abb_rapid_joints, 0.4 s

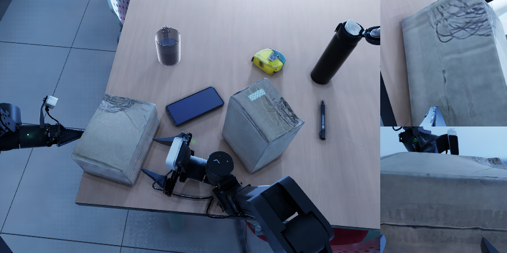R joints 38 141 70 73 -41 -1, 364 139 55, 17 99 1, 99 -17 1, 84. L joints 27 122 77 -49 66 35, 394 335 59, 40 -82 -40, -29 -53 80, 0. Camera 100 9 758, 46 6 -89, 15 -99 1
T_ROB_R: MoveAbsJ [38.4,141.0,69.9,73.3,-40.6,-1.0], vmax, fine, tool0;
T_ROB_R: g_MoveTo 84.1;
T_ROB_L: MoveAbsJ [26.9,121.7,77.1,-49.3,66.3,35.5], vmax, fine, tool0;
T_ROB_L: g_MoveTo 0.0;

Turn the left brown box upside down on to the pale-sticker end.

T_ROB_R: MoveAbsJ [39.1,143.3,76.8,68.5,-41.5,-1.1], vmax, fine, tool0;
T_ROB_R: g_MoveTo 83.8;
T_ROB_L: MoveAbsJ [24.8,119.6,73.5,-42.9,66.5,29.8], vmax, fine, tool0;
